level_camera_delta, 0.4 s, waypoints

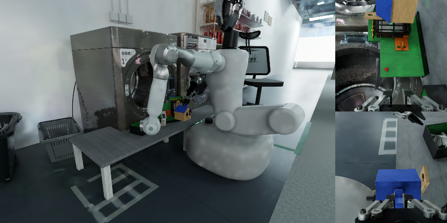R 138 335 1289, -38 80 -46, -77 0 64, 16. L -93 376 1139, -3 14 99, 2 99 -14, 20. Camera 758, 0 29 96, 100 -1 0

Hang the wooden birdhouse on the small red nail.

R352544493501547500484 L500500500500500500501
